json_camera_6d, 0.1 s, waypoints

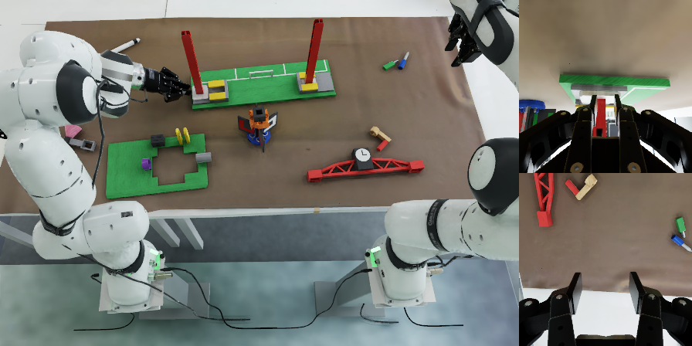R 519 -315 991, 0 42 91, -9 -90 42, 53. L -253 -290 1285, 78 7 62, -24 -88 40, 24. Camera 1089, -1 -42 -91
{"right": {"position": [0.519, -0.315, 0.991], "rotation": [-0.996, 0.083, -0.036, -0.090, -0.904, 0.417], "gripper": 0.053}, "left": {"position": [-0.253, -0.290, 1.285], "rotation": [-0.582, 0.461, 0.670, -0.238, -0.885, 0.401], "gripper": 0.024}}

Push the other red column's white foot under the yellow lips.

{"right": {"position": [0.519, -0.315, 0.991], "rotation": [-0.996, 0.078, -0.033, -0.085, -0.904, 0.420], "gripper": 0.053}, "left": {"position": [-0.256, -0.286, 1.280], "rotation": [-0.607, 0.470, 0.641, -0.249, -0.878, 0.409], "gripper": 0.000}}
